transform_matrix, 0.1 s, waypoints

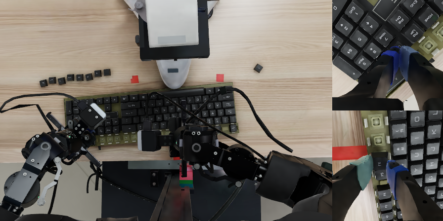R 147 3 50, 10 22 -97, 99 0 10, 15. L 154 211 40, 19 -19 -96, -71 -70 -1, 0. Camera 147 -7 853, 7 4 -100, -1 -100 -4
right matrix: -0.023 0.995 0.100 0.147 0.975 0.000 0.223 0.003 0.222 0.102 -0.970 0.050; gripper: 0.015
left matrix: 0.674 -0.712 0.194 0.154 -0.687 -0.702 -0.188 0.211 0.270 -0.007 -0.963 0.040; gripper: 0.000

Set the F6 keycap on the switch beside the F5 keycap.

right matrix: -0.038 0.997 0.071 0.146 0.976 0.022 0.215 0.005 0.212 0.078 -0.974 0.050; gripper: 0.011
left matrix: 0.671 -0.716 0.192 0.154 -0.691 -0.698 -0.187 0.211 0.268 -0.007 -0.963 0.040
